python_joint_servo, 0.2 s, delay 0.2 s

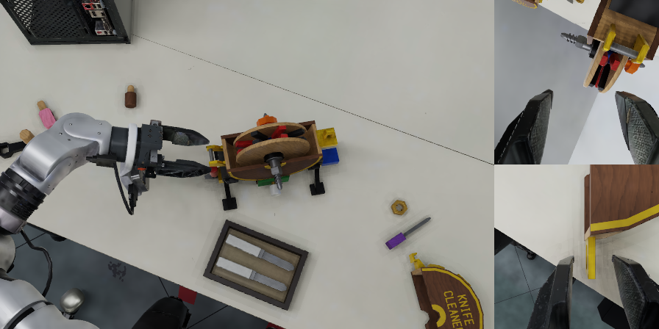R joints 42 -74 -29 -5 40 23 49, 168 -346 38, 43 26 -87, 53 -85 1, 28. L joints -50 78 -37 5 99 -30 54, 321 119 182, 33 -90 -30, 83 43 -36, 49. Camera 105 -38 942, 28 11 -95, 37 -93 0
right.servo_j([0.730, -1.288, -0.501, -0.081, 0.692, 0.395, 0.855])
right.gripper.move(0.028)
left.servo_j([-0.873, 1.361, -0.646, 0.093, 1.732, -0.517, 0.943])
left.gripper.move(0.049)

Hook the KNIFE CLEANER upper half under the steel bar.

right.servo_j([0.655, -1.283, -0.400, -0.060, 0.693, 0.385, 0.820])
right.gripper.move(0.027)
